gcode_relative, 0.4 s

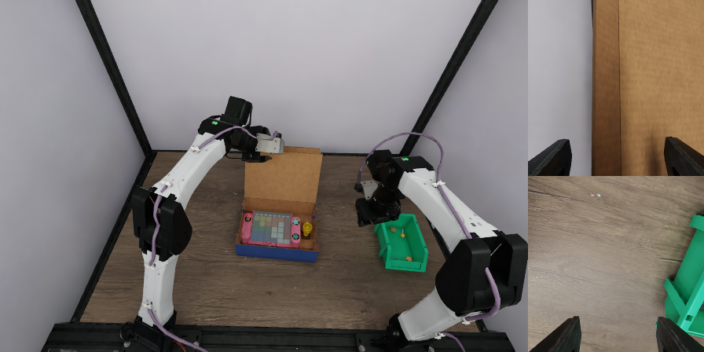R 295 -263 155, 7 1 -100, 20 -98 0, 42. L 490 35 262, 47 -60 -65, -78 5 -62, 53. Camera -130 48 804, 68 0 -73, 2 -100 1

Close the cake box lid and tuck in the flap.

T1 G91 G1 X0.0 Y0.0 Z0.0 A0.0 B0.0 C0.0 S41.9
T2 G91 G1 X-0.2 Y0.1 Z-0.3 A-0.1 B-0.2 C0.0 S47.7
